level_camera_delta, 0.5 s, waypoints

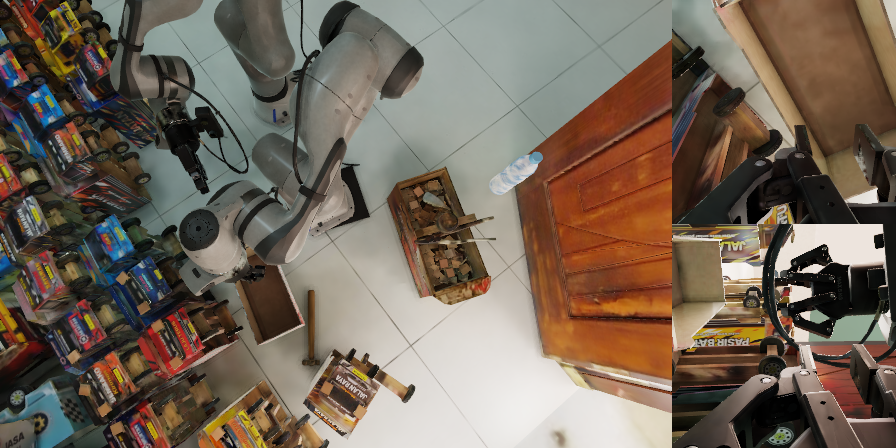R -327 915 295, 44 -5 -90, -2 -100 4, 29. L -224 952 71, -1 99 -16, 100 0 -7, 34. Camera 1229, 1 98 21, 100 -1 0

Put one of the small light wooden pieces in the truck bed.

R500496504500499500501 L502496500500501500500
